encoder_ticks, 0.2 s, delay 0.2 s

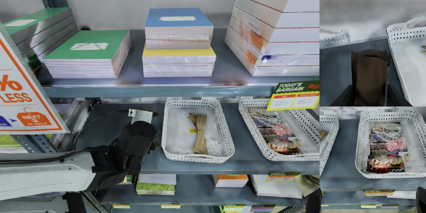R joints 53 7 53 -91 41 36, 105 -355 229, 84 3 -54, 1 -100 -4, 98. L joints -55 64 22 15 -47 -16, 268 138 151, 95 -9 -31, -12 -99 -8, 35. Camera -87 74 557, 74 2 -67, 1 -100 -2
2650,2133,2653,1010,2515,2463,98,1417,2777,2295,2219,1518,1867,35

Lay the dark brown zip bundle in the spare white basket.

2650,2133,2653,1010,2515,2463,98,1326,2931,2420,2265,1402,1811,20
